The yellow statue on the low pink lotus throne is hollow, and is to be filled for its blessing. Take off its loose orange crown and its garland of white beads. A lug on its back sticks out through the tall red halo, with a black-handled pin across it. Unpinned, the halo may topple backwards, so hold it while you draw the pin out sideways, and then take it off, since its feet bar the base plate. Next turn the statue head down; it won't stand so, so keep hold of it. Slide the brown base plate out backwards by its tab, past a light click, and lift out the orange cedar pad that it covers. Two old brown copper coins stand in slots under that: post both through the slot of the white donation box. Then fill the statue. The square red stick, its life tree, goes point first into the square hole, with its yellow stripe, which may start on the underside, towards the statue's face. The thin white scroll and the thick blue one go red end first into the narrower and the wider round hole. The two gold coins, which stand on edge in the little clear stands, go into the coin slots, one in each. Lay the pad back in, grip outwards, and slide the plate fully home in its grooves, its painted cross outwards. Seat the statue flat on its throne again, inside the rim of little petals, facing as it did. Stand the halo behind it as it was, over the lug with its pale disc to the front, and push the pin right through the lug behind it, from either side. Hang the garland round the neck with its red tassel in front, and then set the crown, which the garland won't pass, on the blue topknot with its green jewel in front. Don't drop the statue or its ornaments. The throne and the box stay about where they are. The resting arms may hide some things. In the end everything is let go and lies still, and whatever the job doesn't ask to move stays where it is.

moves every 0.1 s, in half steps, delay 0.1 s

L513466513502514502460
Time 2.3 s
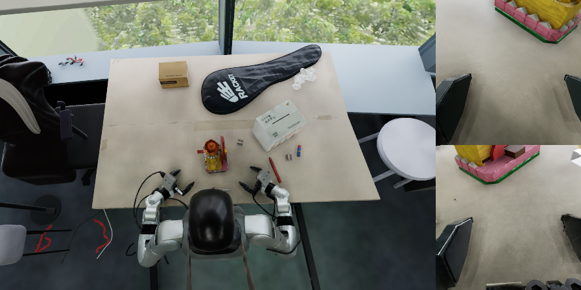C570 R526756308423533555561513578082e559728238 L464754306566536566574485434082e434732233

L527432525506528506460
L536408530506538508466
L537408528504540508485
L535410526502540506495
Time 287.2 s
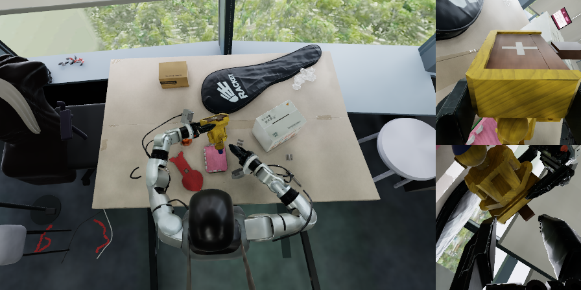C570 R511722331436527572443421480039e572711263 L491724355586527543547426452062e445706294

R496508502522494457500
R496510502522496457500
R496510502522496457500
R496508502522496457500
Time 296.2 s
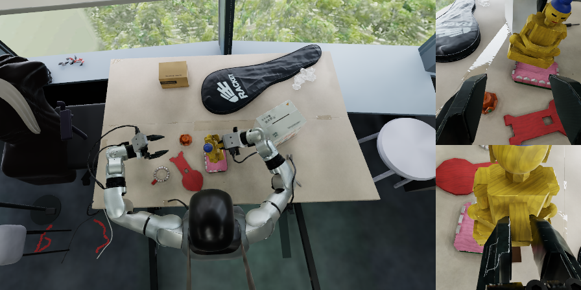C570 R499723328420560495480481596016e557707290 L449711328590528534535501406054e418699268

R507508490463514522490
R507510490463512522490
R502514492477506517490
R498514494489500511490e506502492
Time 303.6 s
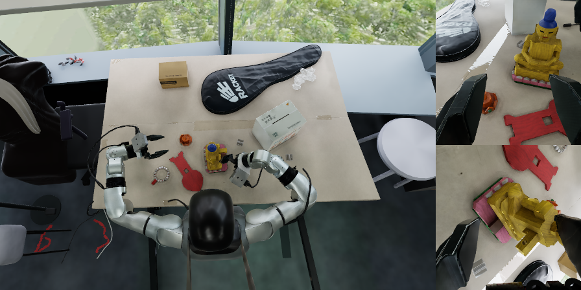C570 R505727309443582506422444529069e568698280 L449711328590528534535501406054e418699268

R459510488531480482500
R458514490529480482500
R458518490529480480500
R456522492529480480500
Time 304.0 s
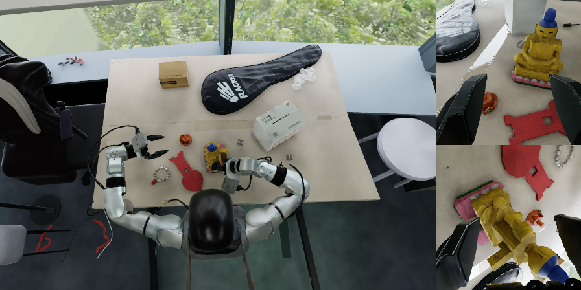C570 R496727306450585514414449505069e563699287 L449711328590528534535501406054e418699268

R456524496529482480500
R454528499529482480500
R452530501529480480500
R452532505529480478500
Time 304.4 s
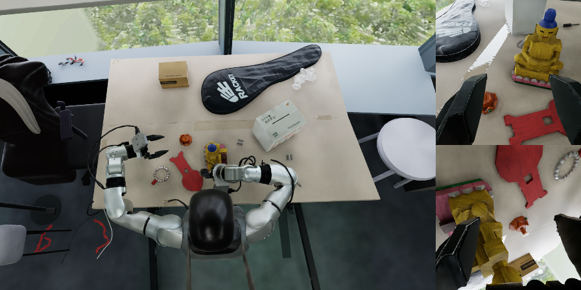C570 R486730304456587524410459483069e552700295 L449711328590528534535501406054e418699268

R453536509529482478500e432490532
R451540513529482478500e432486528
R449546515529480478500
R451550517525480479500
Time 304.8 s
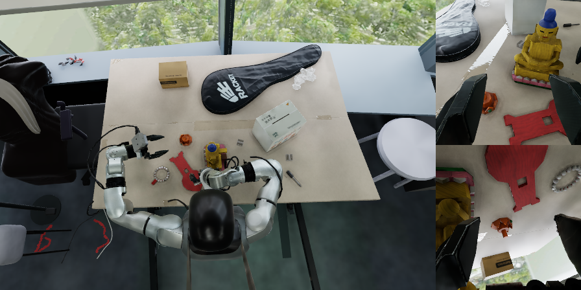C570 R476736305462587533411475463069e540699300 L449711328590528534535501406054e418699268

R459544520523484481500
R469536520521486485500
R475530519517490489500
R479526517512492493500e472492502
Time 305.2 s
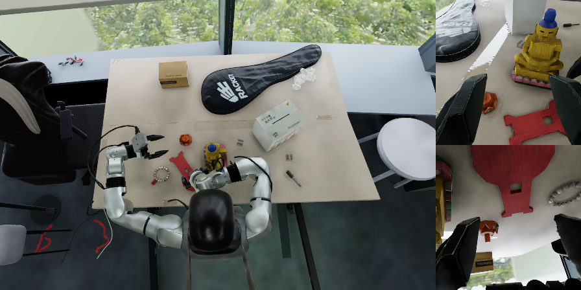C570 R469743307467585541414490450069e530699302 L449711328590528534535501406054e418699268

R483522513510492495500e476490501
R485518511508494494500
R487518509506496496500
R487514509506496496500
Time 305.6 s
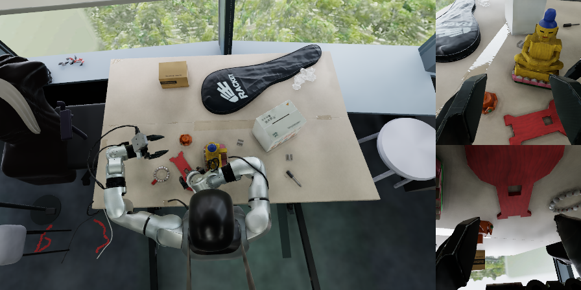C570 R467746308468584543416495446069e526698302 L449711328590528534535501406054e418699268

R489512509506496496500
R487512509506496496500
R491508510504498498500
R496504508
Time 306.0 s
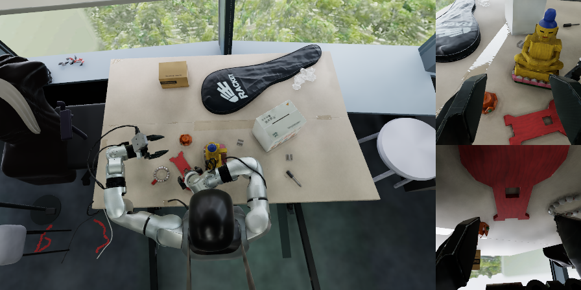C570 R465747309468584544417498444069e525699301 L449711328590528534535501406054e418699268

R498502506
R498500504
R498500504
R498500504
hold
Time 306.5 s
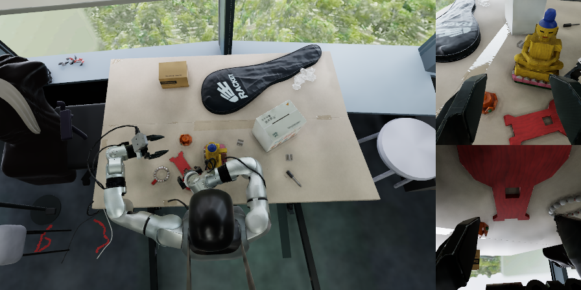C570 R465747309468584544417498444069e524699301 L449711328590528534535501406054e418699268

hold
hold
hold
R489526511500498500500
R481552523500496500500
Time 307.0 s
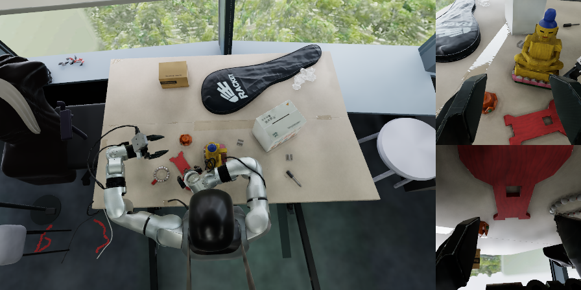C570 R464748309467584544418498443069e523700301 L449711328590528534535501406054e418699268

R482562529
R488554529
R495538522
R497528514
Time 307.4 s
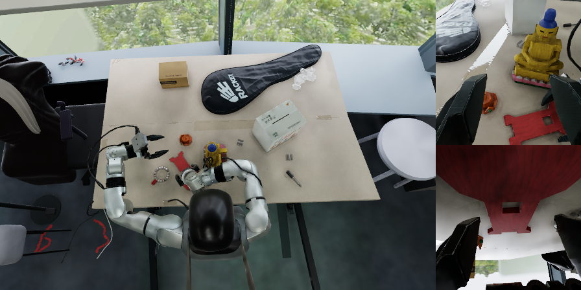C570 R461757314467583544418498443069e521703300 L449711328590528534535501406054e418699268

R502516508
R500510502
R502504500
R502504498
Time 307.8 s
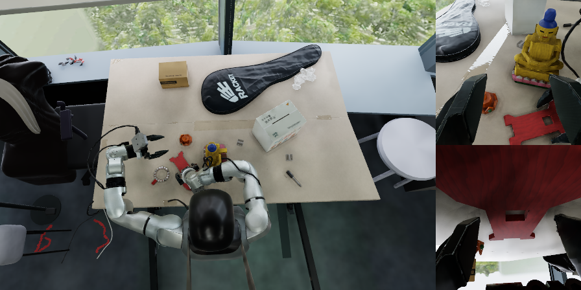C570 R461759315467583544418498443069e520704300 L449711328590528534535501406054e418699268

R502504498500498498460
R502504498500498498460
R502504498500498498460
R502502500500500500460
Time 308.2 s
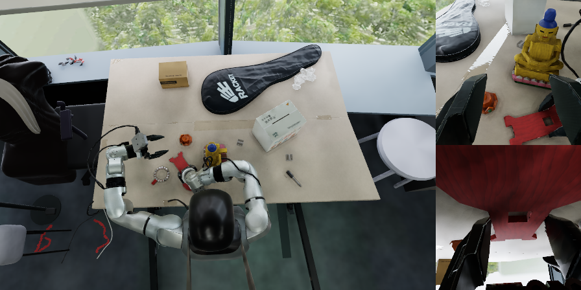C570 R461759315467583544418498442048e520704300 L449711328590528534535501406054e418699268

R502502500500500500460
R502502500500500500460
R502484500
R502466498
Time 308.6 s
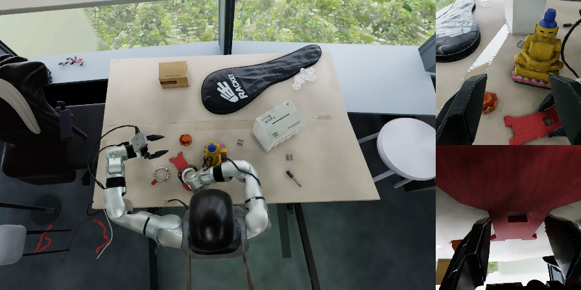C570 R461758315468583545418499442048e520702300 L449711328590528534535501406054e418699268

R500436498
R494412498
R494436496
R494466494
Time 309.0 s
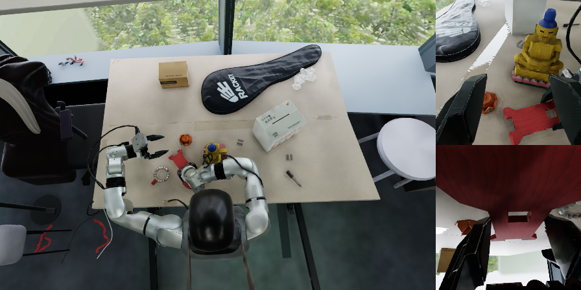C570 R461748315468583545419500442048e521698301 L449711328590528534535501406054e418699268

R496488498
R496490502
R496490502
R496490504
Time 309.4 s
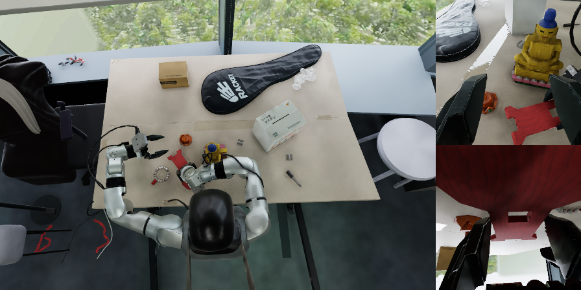C570 R461748315468584544419499442048e521697301 L449711328590528534535501406054e418699268

R498492504
R498494502
hold
hold
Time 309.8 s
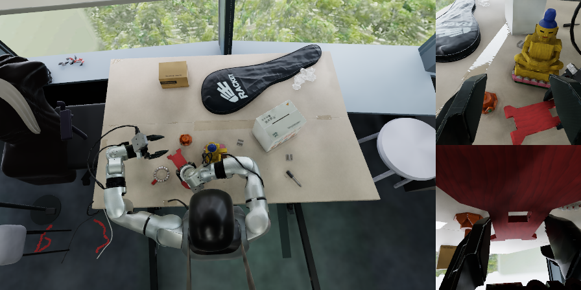C570 R461747315467583544418499442048e521696301 L449711328590528534535501406054e418699268

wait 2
R498486494486506503490
R497474488473514509490
R499466482463518512490
R501464480461520512490
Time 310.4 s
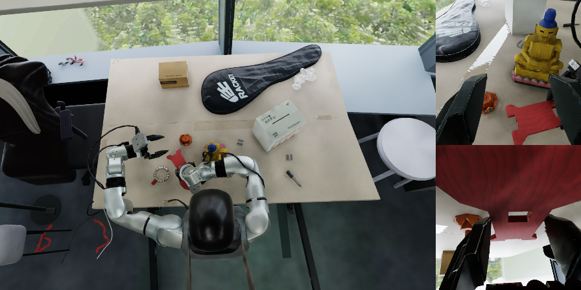C570 R461743313466587536415489448048e522695302 L449711328590528534535501406054e418699268

R503462480459518512490
R503462478459518512490
R505464478459520512490
R507466476459520512490
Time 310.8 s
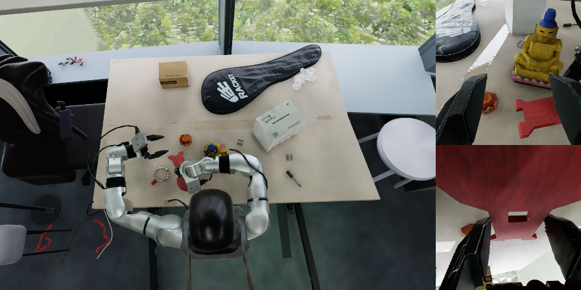C570 R462737310464591520411473463048e525694302 L449711328590528534535501406054e418699268

R511468477459522512490
R513470477459522512490
R515470475459522512490
R517470475459522510490
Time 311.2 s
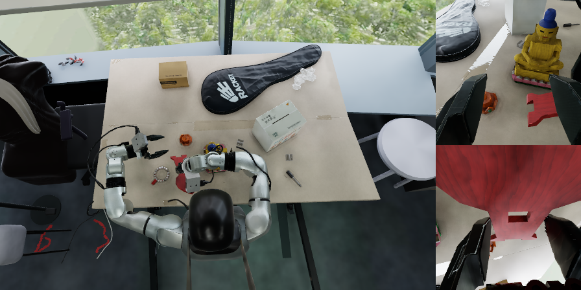C570 R464731307460591505409461484048e530694302 L449711328590528534535501406054e418699268

R521472473459522510490
R523472473459522510490
R527474473459522510490
R529474476462522508490
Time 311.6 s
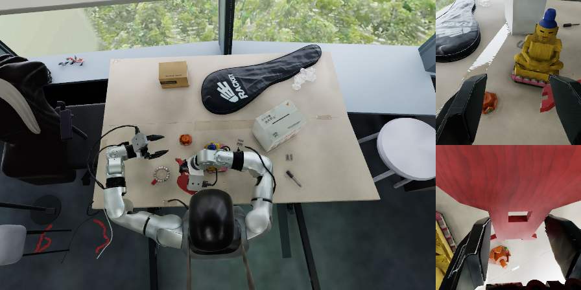C570 R469727303454588490411455507048e536695302 L449711328590528534535501406054e418699268

R531476476462522508490
R533476476462522508490
R535478476462522508490
R537480476462524508490e551496483
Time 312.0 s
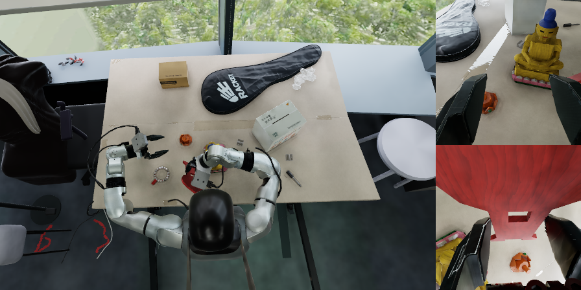C570 R476722300448582478417456534048e544696299 L449711328590528534535501406054e418699268

R541482478462524506490e553494479
R543484480462526506490
R539490480464522506490 L530500498502502498500
R539490484468522506490 L560498493504504496500
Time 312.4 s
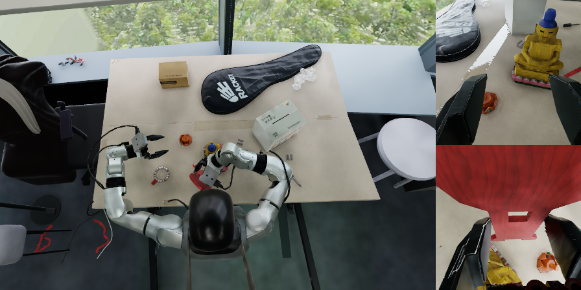C570 R483720298442576471424463553048e552695296 L450711328590529534535501406054e418699267

R529490488476516505490 L567494492504506494500e496492492
R531492490476518505490 L573488490506506492500
R534494492476520505490 L577494490504506492500
R532496494478518505490 L571498490502508492500
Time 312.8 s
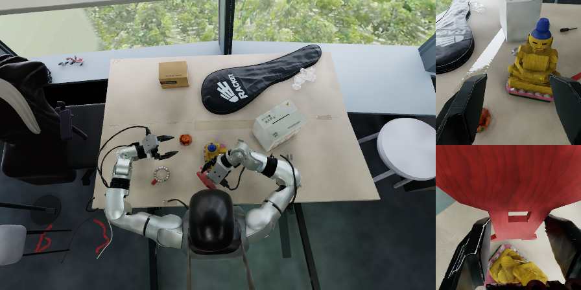C570 R489719296437571468432470567048e559696291 L462711327591525532532503405054e418699267

R532496496478518505490 L571496492504506492500
R536498498476520505490 L577496492504506492500
R534500498478520505490 L571494490504506492500
R534498500478520505490 L573496490504506492500
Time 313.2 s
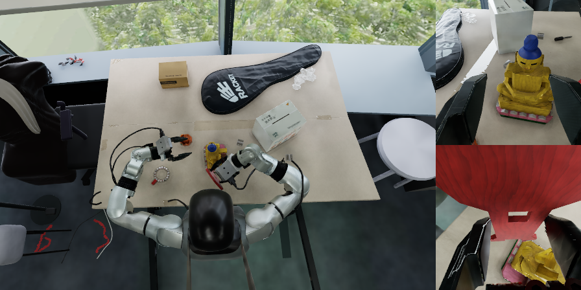C570 R496718297432566468442479579048e565696285 L474710326593521529529505404054e419701268

R538500504478522505490 L577494490504506492500
R534502506480520505490 L571496490504506494500
R537504512480524505490 L538498494
R543508518478528507490 L514502497
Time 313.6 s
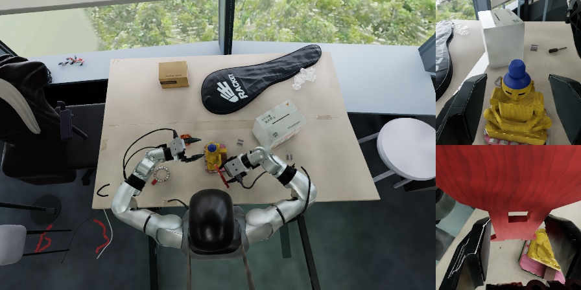C570 R503719298426560470456489589048e570695278 L485710324595517527527505404054e420703271

R550514533476536507490 L506500498
R548516541477536509490 L504500498
R541520554481540509490 L504500498
R539526564483542509490 L504500498
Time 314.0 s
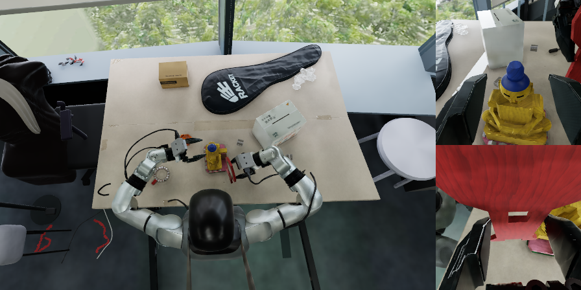C570 R510722304419555479474499596048e572695275 L485710324595517527527505404054e420703271

R526530574487540509490 L504500498
R518534575489536509490
R512532567492530506490
R507528558496524504490
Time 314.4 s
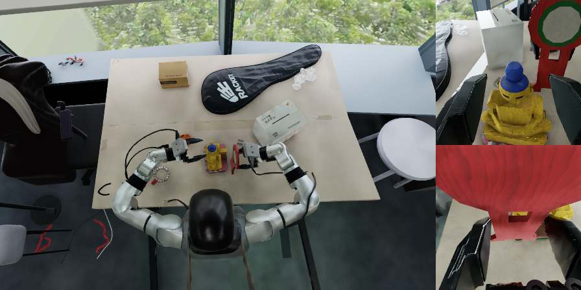C570 R513727318413549495496504600048e570700277 L486710324595517527526506404054e420703271

R501524548500516502490
R498522540500512502490
R500518534500508502490
R500514528500506502490
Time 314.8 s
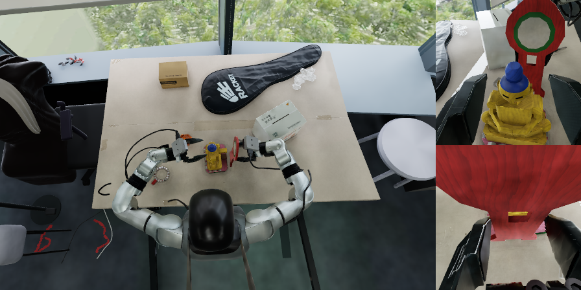C570 R512729325412547500503504600048e568703280 L486710324595517527526506404054e420703271

R501512522
R501510516502504500490
R499508510
R494504504502492500490
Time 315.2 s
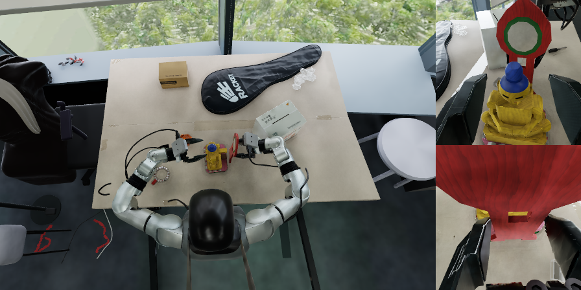C570 R512731328411546502505504600048e565704283 L486710324595517527526506404054e420703271

R488504499502480500490
R486504497502472500490
R496506498502482498490
R502506498500492498490
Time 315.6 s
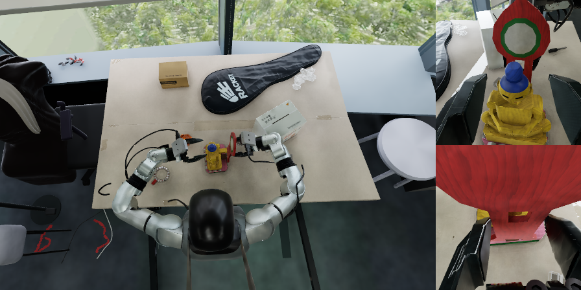C570 R509730328411545492493503600048e563705286 L486710324595517527526506404054e420703271

R504506496
R502504498
hold
hold
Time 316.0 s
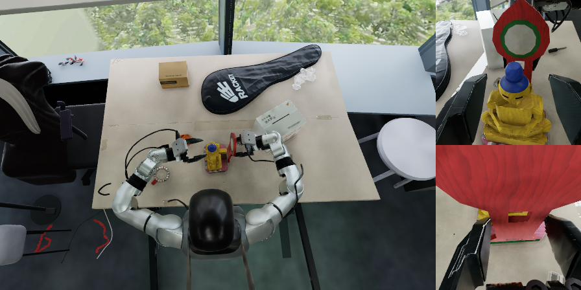C570 R510731328411546492492503600048e562706286 L486710324595517527526506404054e420703271

hold
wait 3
R494502500
R490504501
R490504499
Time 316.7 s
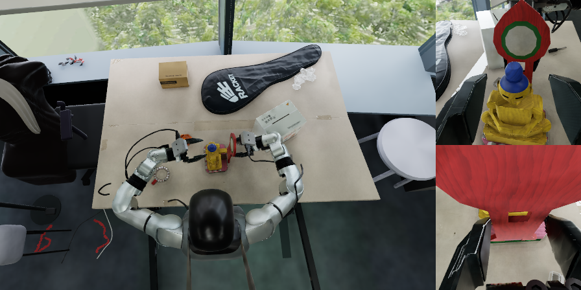C570 R509732328412546491491503600048e562706287 L486710324595517527526506404054e420703271

R492506500
R494508500502500500490
R494510500
R496512500
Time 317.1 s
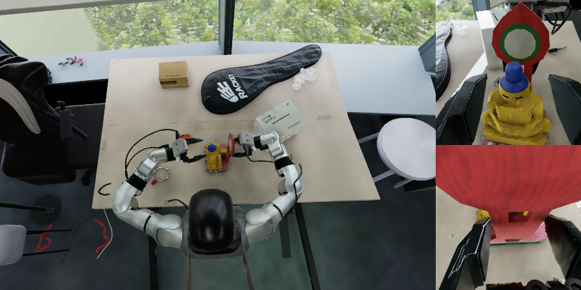C570 R508732328412546491491502600048e561706287 L486710324595517527526506404054e420703271

R496514498
R496514498
R498510498
R498508498
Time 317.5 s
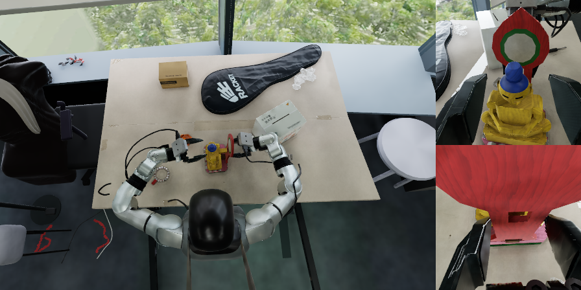C570 R507734328412546491491502600048e561707287 L486710324595517527526506404054e420703271

R500506498
R500504498
R500504498
R500504498
R498504500
hold
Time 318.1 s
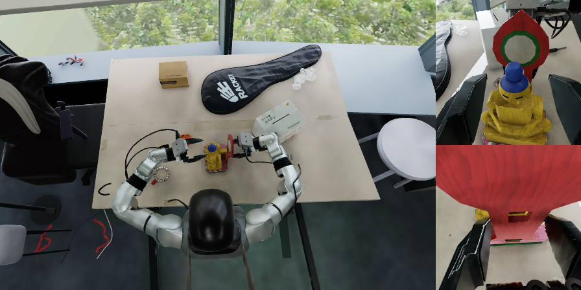C570 R507734328412546491491502600048e561707287 L486710324595517527526506404054e420703271

hold
hold
hold
R500502500
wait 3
R498502500500498498490
R496502500
R494500500500500496490
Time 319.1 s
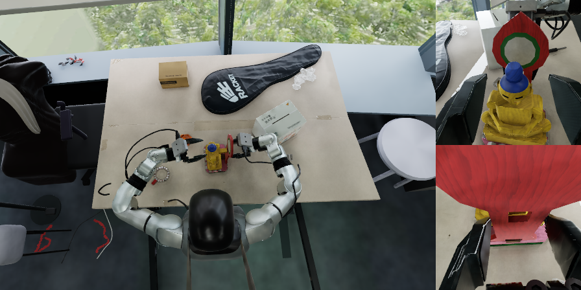C570 R507735328412546491491502600048e561707287 L486710324595517527526506404054e420703271

R490498499500500494490
R486498497500500492490
R484498497500498492490
R488498497
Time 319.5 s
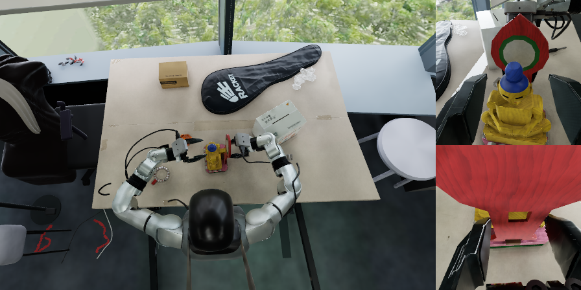C570 R505735327413549491491502600048e560707287 L486710324595517527526506404054e420703271

R494500500
R496500500
hold
hold
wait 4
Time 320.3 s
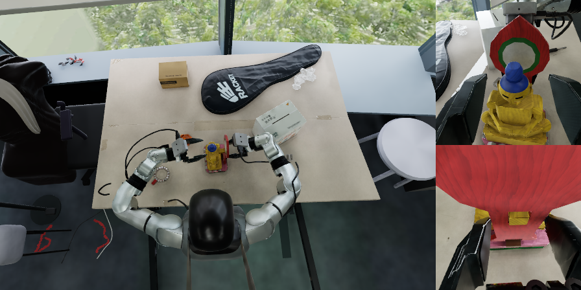C570 R504735327414550491490502600048e560706288 L486710324595517527526506404054e420703271

R492500498500500496490 L502486496514494497500
R484500497500500492490 L505472490527488491500
R480502497500500492490 L504474472537486490500
R484504497500500492490 L500480462541484488500
R490504497 L501492452543482488500
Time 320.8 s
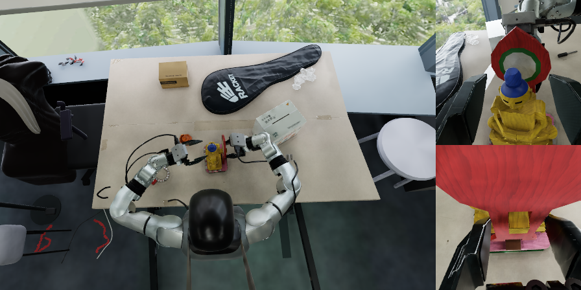C570 R502735327416554491491502600048e560706289 L485709320592507539537522410054e418704264

R496502498 L503496448543480486500
L511502453543480488500
L516504457543480490500
L530508470543480490500
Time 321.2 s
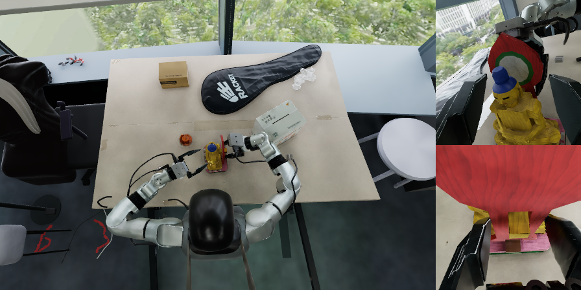C570 R501735327417555491491502600048e559705289 L486710314586491551550537422054e417708258

L537516480538478492500
L544514494534480494500
L544518502524482497500
L540516506518486499500
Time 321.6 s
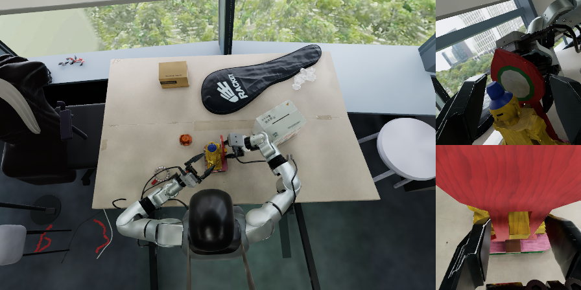C570 R501735327417555491491502600048e559705289 L493710313578474557562549439054e421719259

L530516506512490501500
L524516505508494502500
L522512505504494502500
L520510503504496500500
